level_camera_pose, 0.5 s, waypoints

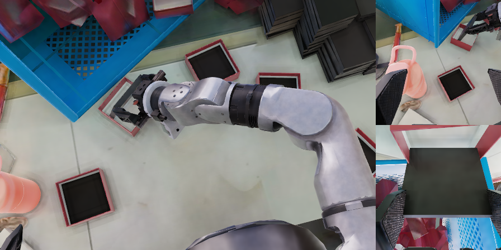R -112 635 233, -65 69 33, -55 -12 -83, 74. L -252 449 -7, 11 58 81, 99 -1 -13, 82. Camera 714, 0 96 26, 100 0 0
R472659308435569533445488417074 L437612248511558581599499487082

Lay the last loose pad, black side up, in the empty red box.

R467663307432558544446501416082
